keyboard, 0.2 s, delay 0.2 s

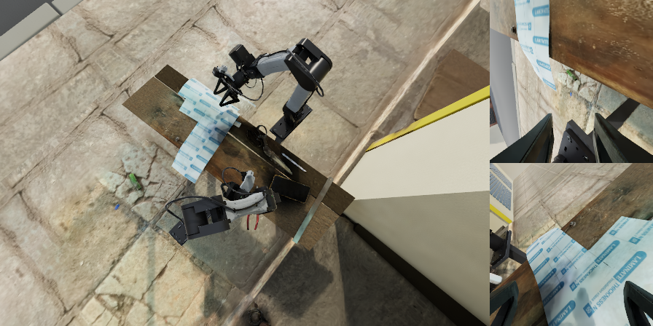R -94 942 455, -75 36 -55, -33 51 79, 92. L -61 981 80, -60 69 40, 62 72 -31, 38. Camera 1077, 1 98 18, 100 -1 0

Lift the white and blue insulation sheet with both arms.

R> a2 f4 w27 k4 e4 L> a11 f5 w4 i1 q1 j1 x1
